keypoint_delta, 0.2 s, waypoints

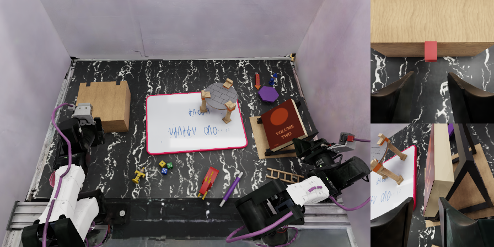R 411 776 388, -11 16 98, 85 53 1, 35. L -333 817 449, -5 50 86, 100 -1 6, 46. Camera 930, 1 86 51, 100 -1 0

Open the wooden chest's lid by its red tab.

R500500500496498500504502500 L499505510505500500496500499
